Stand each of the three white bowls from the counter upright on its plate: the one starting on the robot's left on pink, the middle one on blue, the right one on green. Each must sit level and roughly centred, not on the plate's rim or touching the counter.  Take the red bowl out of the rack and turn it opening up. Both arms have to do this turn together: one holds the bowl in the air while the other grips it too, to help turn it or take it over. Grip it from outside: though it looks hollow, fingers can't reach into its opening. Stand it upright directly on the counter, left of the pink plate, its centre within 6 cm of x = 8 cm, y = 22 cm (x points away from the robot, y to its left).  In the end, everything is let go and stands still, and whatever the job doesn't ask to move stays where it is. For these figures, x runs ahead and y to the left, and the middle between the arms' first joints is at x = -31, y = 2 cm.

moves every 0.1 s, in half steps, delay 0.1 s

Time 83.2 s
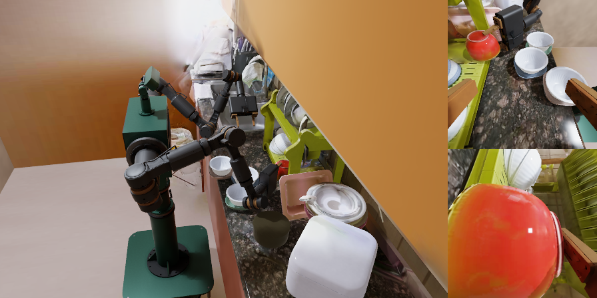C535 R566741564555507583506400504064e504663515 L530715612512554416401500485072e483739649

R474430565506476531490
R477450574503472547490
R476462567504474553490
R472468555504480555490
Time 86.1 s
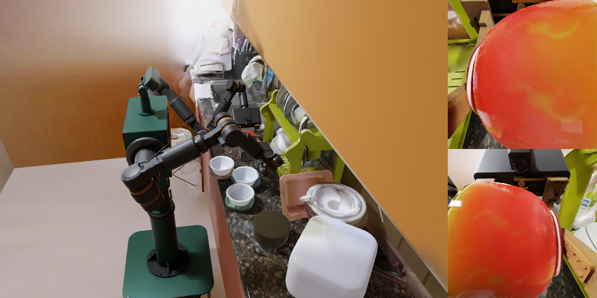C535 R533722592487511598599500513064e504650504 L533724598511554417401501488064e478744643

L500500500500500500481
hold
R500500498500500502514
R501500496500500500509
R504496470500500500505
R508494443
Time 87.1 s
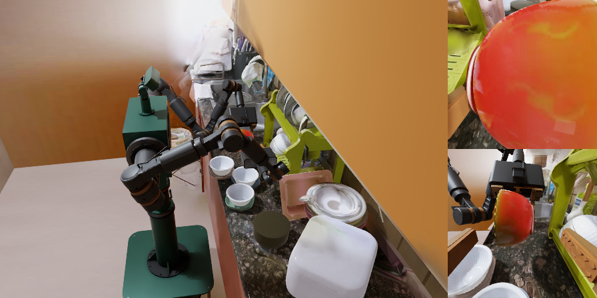C535 R537719571487511598599500513073e506646492 L526726605515556419405484472064e475747640

R507492467 L436522551489452549490
R503498490 L440522550487450549490
L447524547485450546490
L451524545481450546490
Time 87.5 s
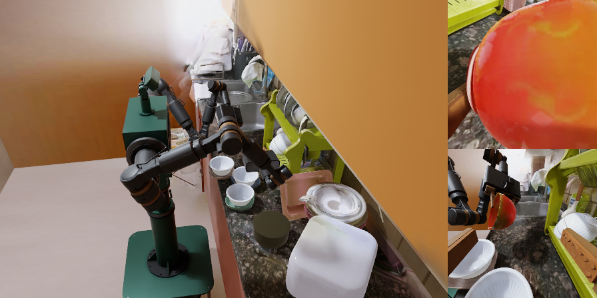C535 R537718567487511599599500513073e506645488 L513731616524556421434450444064e469750632

L459528545477452545490
L469530544475452545490
L480536542471454546490e477516493
L488540539469454546490e476520499
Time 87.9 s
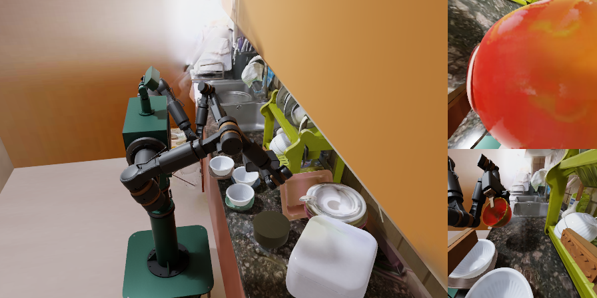C535 R537718567487511599599500513073e506645488 L506738626534551421478423441064e464751627

L504552539465460544490
L519558535462466541490
L517558521471480530490
L513554510484492514490
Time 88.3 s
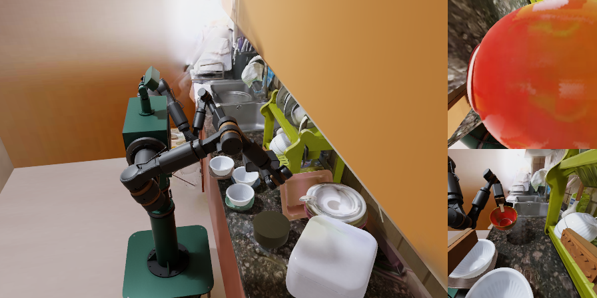C535 R537718567487511599599500513073e506645488 L509749633540542419515409460064e459755627

L506542503493498505490
L500532502
L500518500500500502514
L500508500500500502509
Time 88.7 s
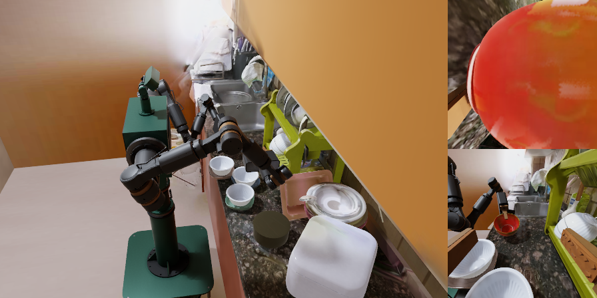C535 R537718567487511599599500513073e506645488 L510756633540541418518409463066e455759627

L500502500500500500506e493510505
Le493510505
hold
hold
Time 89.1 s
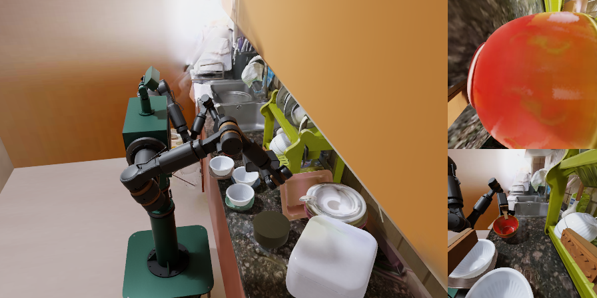C535 R537718567487511599599500513073e506645488 L510756633540541418517409463072e454760628

hold
L492500517
L483500534
L482500540
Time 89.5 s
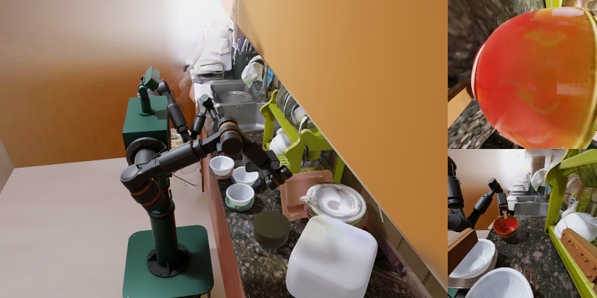C535 R537718567487511599599500513073e506645488 L508756635539541418518409463072e455760630

L482500540
L481498546
L479496549
L481484548e510514554
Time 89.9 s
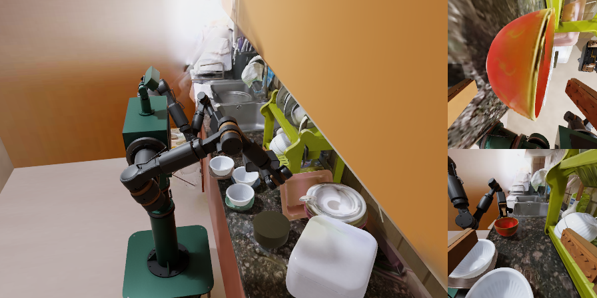C535 R537718567487511599599500513073e506645488 L503756645540541418518409463072e458762638

L481472546e514512559
L488484529
L499496508
hold
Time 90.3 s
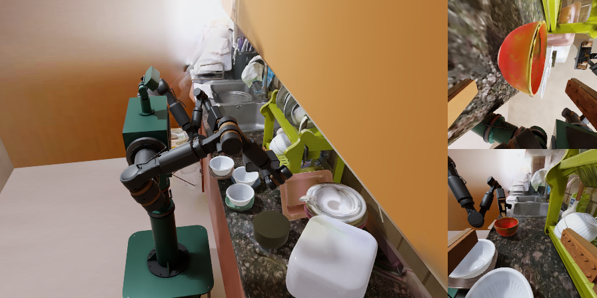C535 R537718567487511599599500513073e506645488 L501752651540541418518409463072e460763646

hold
hold
hold
hold
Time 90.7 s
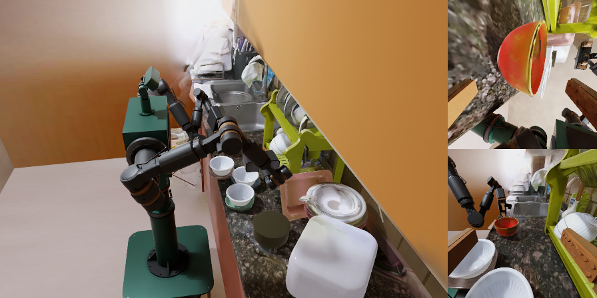C535 R537718567487511599599500513073e506645488 L501752651540541418518409463072e460763645

hold
hold
hold
hold
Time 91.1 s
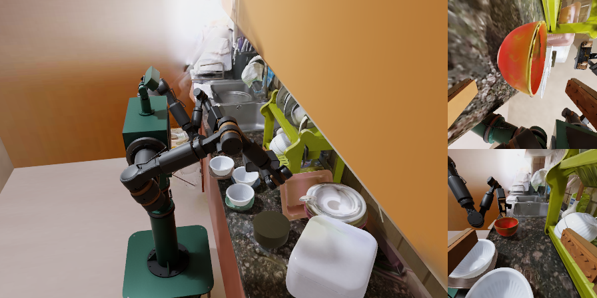C535 R537718567487511599599500513073e506645488 L501752651540541418518409463072e460763645

hold
hold
hold
hold
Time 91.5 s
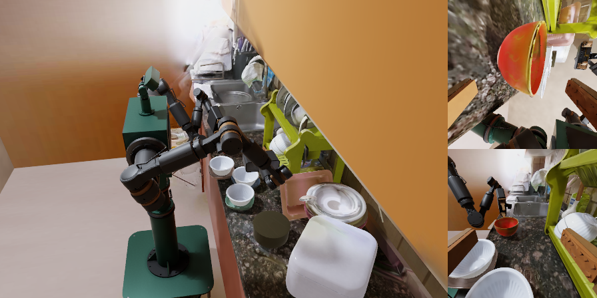C535 R537718567487511599599500513073e506645488 L501752651540541418518409463072e460763645

done
